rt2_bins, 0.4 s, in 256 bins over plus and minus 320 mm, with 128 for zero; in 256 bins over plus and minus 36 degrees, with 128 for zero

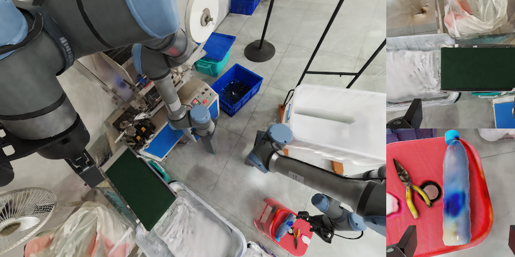R -377 -552 487, -35 27 -90, 42 90 11, 88. L -423 288 1360, -43 23 -87, 35 94 7, 87. Camera -344 -23 1658, 29 30 -91, 35 -92 -19

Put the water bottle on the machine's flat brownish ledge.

0 107 141 86 128 128 128 0 128 128 128 128 128 128 1
